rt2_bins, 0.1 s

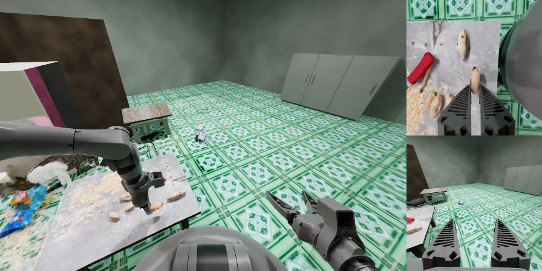R 343 -271 239, 93 0 -37, 0 -100 0, 119. L 390 273 59, 6 0 -100, -89 -45 -6, 25. Base. Camera 37 27 689, 84 0 -54, 0 -100 0

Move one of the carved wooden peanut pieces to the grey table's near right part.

0 128 128 128 128 128 128 3 125 124 120 127 129 127 213 128 128 128
